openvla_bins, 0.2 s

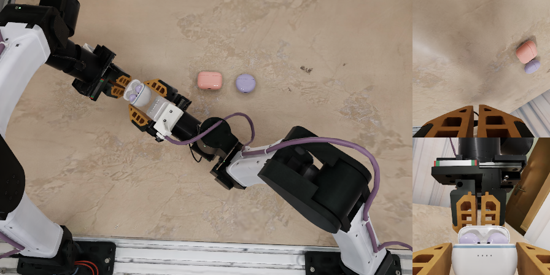R -132 -84 719, -81 -58 4, 57 -81 -11, 49. L -171 -106 741, 56 28 78, 56 -82 -11, 0. Camera 802, 1 -31 -95

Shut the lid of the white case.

128 128 128 128 128 128 116 130 130 125 128 128 128 0
